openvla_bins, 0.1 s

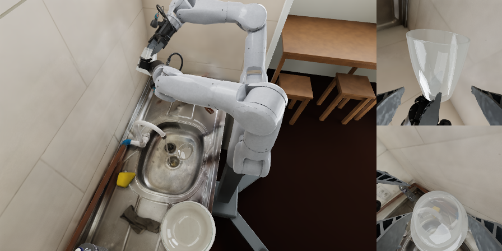R -170 -317 935, -59 81 0, -49 -36 79, 63. L -152 -273 894, -35 -53 77, -85 -16 -50, 82. Camera 1024, 0 -58 -81

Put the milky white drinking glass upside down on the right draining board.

128 127 128 128 128 128 68 128 128 127 128 128 128 254
